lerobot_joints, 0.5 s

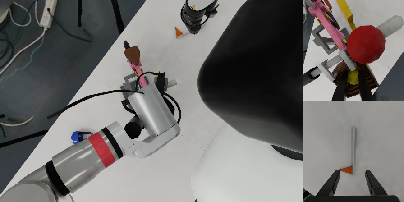R joints 102 -156 -58 -70 64 -25 -137, 321 -408 66, 0 0 -100, -87 49 0, 57. L joints -103 52 -90 -136 -113 -67 -143, 226 35 274, 15 -28 -95, -88 -47 0, 22. Camera 187 109 928, 9 -13 -99, -82 -57 0
{"right_j1.pos": 101.8, "right_j2.pos": -155.8, "right_j3.pos": -58.1, "right_j4.pos": -70.1, "right_j5.pos": 63.8, "right_j6.pos": -24.8, "right_j7.pos": -137.4, "right_grip.pos": 67, "left_j1.pos": -102.9, "left_j2.pos": 52.3, "left_j3.pos": -90.1, "left_j4.pos": -135.7, "left_j5.pos": -112.9, "left_j6.pos": -66.7, "left_j7.pos": -142.6, "left_grip.pos": 25}

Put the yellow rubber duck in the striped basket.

{"right_j1.pos": 101.8, "right_j2.pos": -155.8, "right_j3.pos": -58.1, "right_j4.pos": -70.1, "right_j5.pos": 63.8, "right_j6.pos": -24.8, "right_j7.pos": -137.4, "right_grip.pos": 62, "left_j1.pos": -101.0, "left_j2.pos": 52.3, "left_j3.pos": -88.5, "left_j4.pos": -135.7, "left_j5.pos": -113.2, "left_j6.pos": -68.1, "left_j7.pos": -142.0, "left_grip.pos": 0}
